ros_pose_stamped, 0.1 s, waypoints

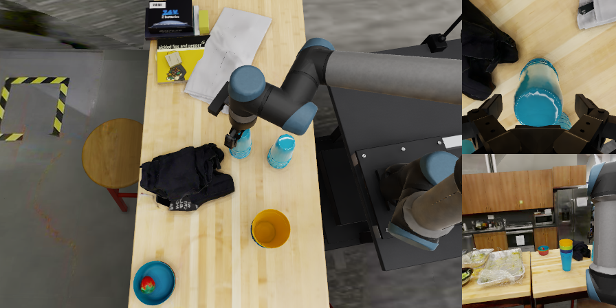R 501 -226 156, 1 0 -100, -68 -74 0, 85. Camera 591 101 1026, -5 -29 -96, -98 18 0
pose: {position: {x: 0.5011, y: -0.2259, z: 0.1563}, orientation: {x: 0.931, y: -0.364, z: 0.003, w: 0.001}}
gripper: {position: 0.0848}

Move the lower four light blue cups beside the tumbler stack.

pose: {position: {x: 0.5012, y: -0.2259, z: 0.1428}, orientation: {x: 0.932, y: -0.363, z: 0.000, w: -0.001}}
gripper: {position: 0.0849}
